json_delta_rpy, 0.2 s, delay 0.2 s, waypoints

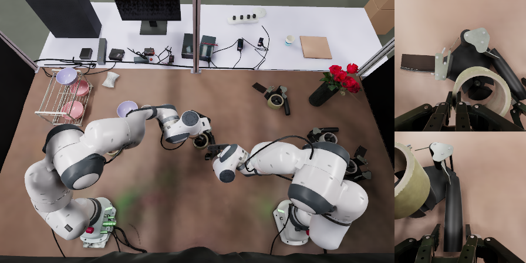R 341 -113 26, 56 6 -83, 11 -99 0, 42. L 408 14 111, 14 -5 -99, -45 -89 -2, 9. Camera 3 3 1182, 38 -1 -92, 1 -100 1

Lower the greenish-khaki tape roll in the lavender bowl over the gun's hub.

{"right": {"position": {"x": 0.0, "y": 0.5, "z": 0.1}, "rotation": {"roll": -0.6, "pitch": 0.2, "yaw": 0.0}}, "left": {"position": {"x": 2.0, "y": -5.8, "z": -26.3}, "rotation": {"roll": -1.0, "pitch": -0.2, "yaw": 0.2}, "grip": 0.00}}
